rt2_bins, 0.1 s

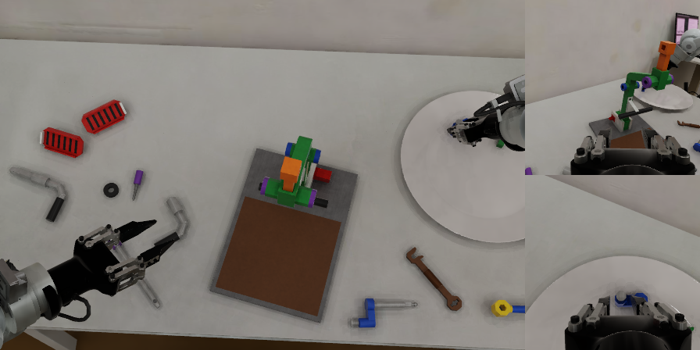R 731 -327 32, 44 26 -86, 53 -85 1, 32. L 405 175 221, 63 -68 -38, -68 -72 16, 45. Camera 113 -1 1092, 42 3 -91, 8 -100 0

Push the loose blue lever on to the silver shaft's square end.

0 128 128 128 128 128 128 255 128 128 128 128 128 128 124
